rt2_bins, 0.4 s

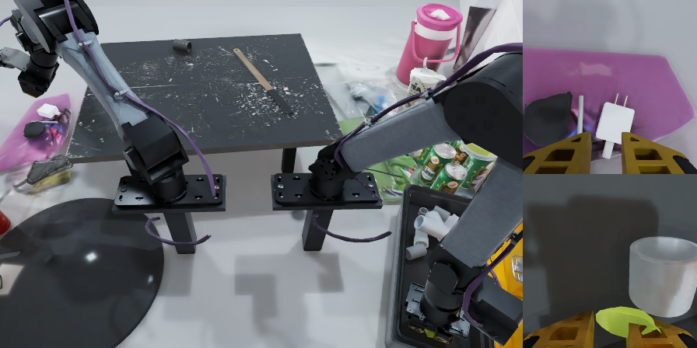R -226 -336 74, -12 -16 -98, -52 -83 20, 16. L 417 594 153, 15 60 -79, 99 -9 11, 15. Camera -417 1 770, 64 -4 -77, -4 -100 2

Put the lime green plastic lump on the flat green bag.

0 142 139 169 129 125 128 223 128 128 128 128 128 128 216
